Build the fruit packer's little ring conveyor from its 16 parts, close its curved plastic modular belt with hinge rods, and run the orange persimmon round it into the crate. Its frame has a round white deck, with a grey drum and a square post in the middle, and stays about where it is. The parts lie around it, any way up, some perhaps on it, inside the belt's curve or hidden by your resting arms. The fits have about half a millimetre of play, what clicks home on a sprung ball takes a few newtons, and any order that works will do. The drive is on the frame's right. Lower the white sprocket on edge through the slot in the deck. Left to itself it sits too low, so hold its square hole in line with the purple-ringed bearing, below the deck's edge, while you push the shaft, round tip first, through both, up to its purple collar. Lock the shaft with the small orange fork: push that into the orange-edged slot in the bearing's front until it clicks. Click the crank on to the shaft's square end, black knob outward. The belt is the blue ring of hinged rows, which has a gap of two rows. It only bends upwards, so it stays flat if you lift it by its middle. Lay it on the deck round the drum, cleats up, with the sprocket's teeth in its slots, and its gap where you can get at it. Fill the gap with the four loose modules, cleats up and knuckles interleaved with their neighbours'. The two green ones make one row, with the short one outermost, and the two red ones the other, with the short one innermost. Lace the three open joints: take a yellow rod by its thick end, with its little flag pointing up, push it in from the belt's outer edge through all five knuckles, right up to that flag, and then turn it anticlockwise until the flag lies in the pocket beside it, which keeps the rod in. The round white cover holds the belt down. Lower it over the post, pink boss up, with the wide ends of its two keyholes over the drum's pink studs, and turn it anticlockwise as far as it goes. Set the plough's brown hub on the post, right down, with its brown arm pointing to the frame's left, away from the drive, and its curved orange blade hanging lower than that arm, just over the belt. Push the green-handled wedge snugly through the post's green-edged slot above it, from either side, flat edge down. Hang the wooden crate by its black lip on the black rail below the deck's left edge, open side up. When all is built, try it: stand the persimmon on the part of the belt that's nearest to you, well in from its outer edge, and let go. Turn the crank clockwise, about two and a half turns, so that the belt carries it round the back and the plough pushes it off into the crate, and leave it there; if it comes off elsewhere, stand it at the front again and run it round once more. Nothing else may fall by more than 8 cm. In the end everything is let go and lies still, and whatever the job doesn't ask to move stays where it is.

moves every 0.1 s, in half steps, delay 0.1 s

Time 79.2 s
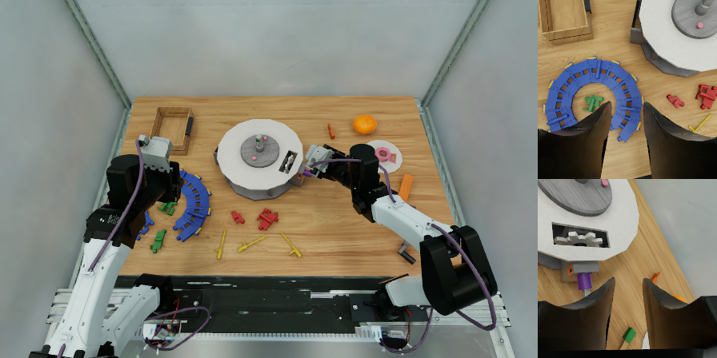C560 R534698388441531575551443564033 L434680357519551584598499478037

R522494550495522524500 L460526456492514502507
R522488554497524527500 L460526456492516502506
R526490561497526530500 L445528453491514501500
R525496550496522525500 L463524461493514500500
R529494557497526530500 L498518473496520498500
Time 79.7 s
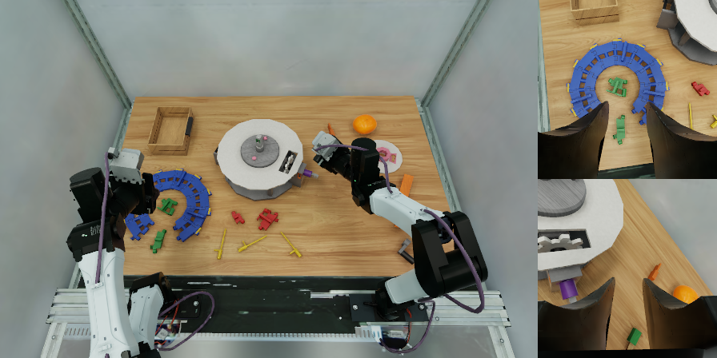C560 R538698396448528581565452559033 L418683350512554584599501485043

R533492569495532535500 L525512488498524497500
R541490585494538541500 L526508494498520497500
R545492589493542543500 L520508495498512497500
R549496587494542545505 L516508495498510497500
R548500586494544545505 L514508496498508497500
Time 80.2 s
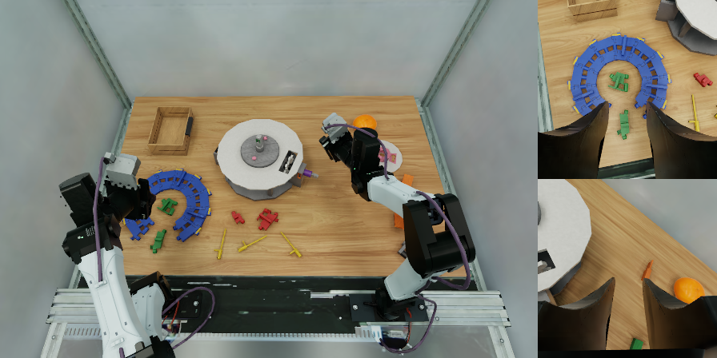C560 R543697409459523588583468546034 L420683349518554583597501478043

R547524581494540545500 L512508497498508497500
R546544575495538542500 L514508496497508495500
R540550560498532536500 L512508497498508497500
R534562547499526531500 L514508496497508495500
R529560541505522525500 L512508497498506497500
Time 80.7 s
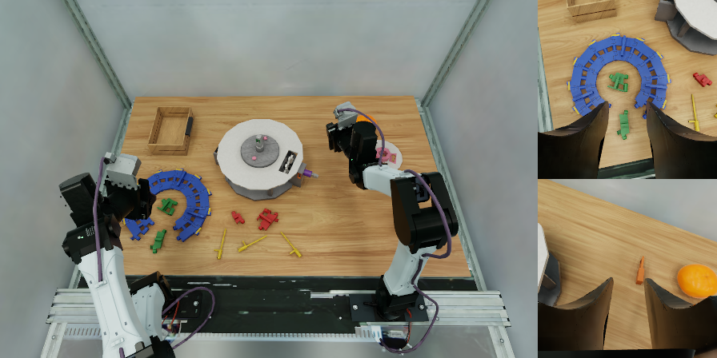C560 R549707419473523593595488530037 L420683349519553582597502477043

R525560539509518523500 L512508497497506495500
R523546531508516518500 L511508496497506495500
R522538526509514516500 L511508496498506497500
R520528523510512513500 L512508497498506497500
R521528520509510511500 L511508496498506497500
